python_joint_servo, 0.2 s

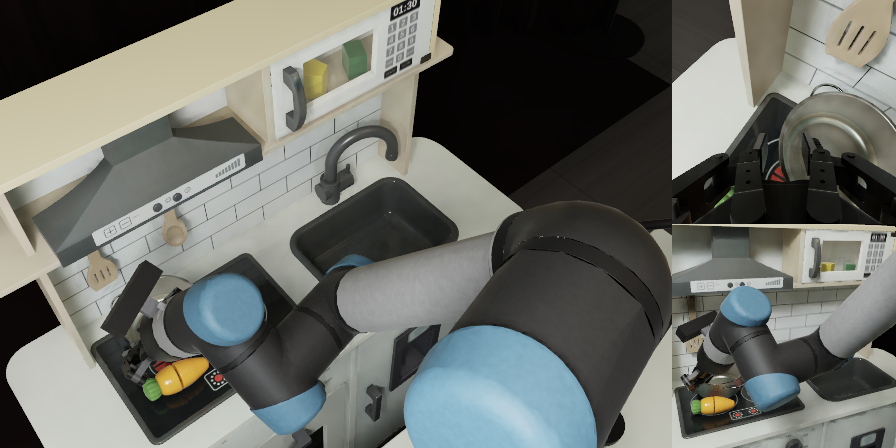R joints -166 -85 135 -178 -85 -17, 470 274 53, 58 22 -78, 49 -86 12, 32. Camera -91 380 914, 50 -40 -77, -62 -78 0
arm.servo_j([-2.901, -1.478, 2.353, -3.113, -1.490, -0.293])
arm.gripper.move(0.032)

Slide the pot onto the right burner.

arm.servo_j([-2.897, -1.465, 2.350, -3.126, -1.490, -0.292])
